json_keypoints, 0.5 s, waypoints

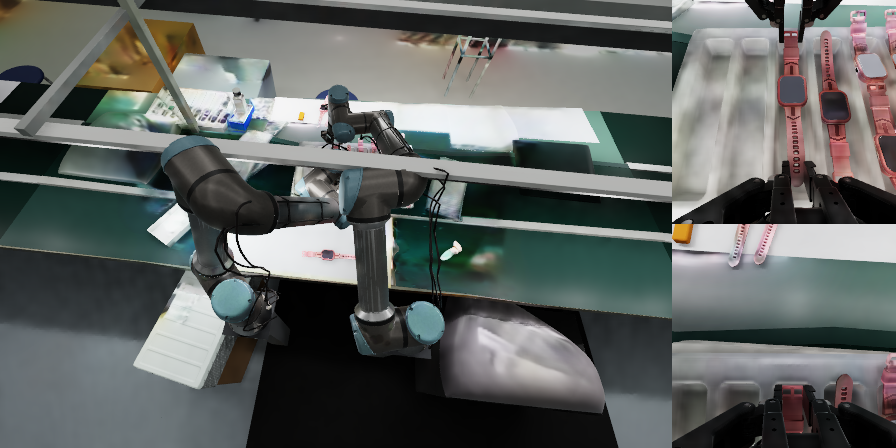R 759 54 83, 15 2 -99, 8 -100 -1, 24. L 556 36 82, 40 3 -91, 8 -100 0, 18. Camera -159 -21 1058, 47 3 -88, 10 -99 2
{"right": {"points": [740.4, 51.5, 201.9, 756.8, 76.0, 83.5, 760.4, 31.8, 83.2]}, "left": {"points": [507.7, 32.2, 191.3, 557.6, 17.4, 81.5, 554.5, 54.8, 81.5]}}

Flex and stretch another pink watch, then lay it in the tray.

{"right": {"points": [739.5, 51.1, 199.9, 756.7, 63.2, 81.3, 758.2, 43.3, 81.2]}, "left": {"points": [507.0, 32.6, 189.5, 555.8, 26.4, 79.6, 554.3, 46.4, 79.6]}}
